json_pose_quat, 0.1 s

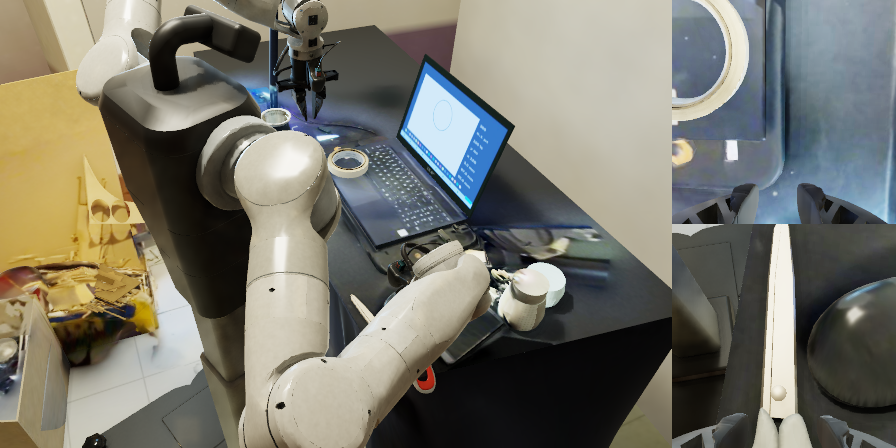R 151 -284 63, 11 44 -89, 97 -24 0, 32. L 435 228 166, 0 0 -100, -92 39 0, 17. Camera -342 -614 853, 53 51 -68, 69 -72 0
{"right": {"position": [0.151, -0.284, 0.063], "rotation": [0.144, -0.766, -0.599, -0.184], "gripper": 0.032}, "left": {"position": [0.435, 0.228, 0.166], "rotation": [0.001, 0.552, -0.834, -0.002], "gripper": 0.017}}

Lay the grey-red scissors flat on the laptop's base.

{"right": {"position": [0.152, -0.280, 0.052], "rotation": [0.142, -0.768, -0.596, -0.184]}, "left": {"position": [0.439, 0.228, 0.169], "rotation": [-0.003, 0.552, -0.834, 0.001], "gripper": 0.018}}
